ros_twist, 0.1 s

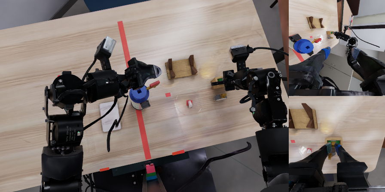R 297 -303 78, 32 0 -95, -3 -100 -1, 9. L 298 -35 281, 14 -87 -47, -9 -48 87, 62. Camera 148 15 779, 21 -5 -98, -21 -98 1

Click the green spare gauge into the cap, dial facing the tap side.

right_twist: {linear: {x: 0.000, y: 0.004, z: 0.086}, angular: {x: 0.00, y: 0.00, z: 0.00}}
right_gripper: {position: 0.000}
left_twist: {linear: {x: 0.000, y: 0.000, z: 0.000}, angular: {x: 0.00, y: 0.00, z: 0.00}}
left_gripper: {position: 0.063}
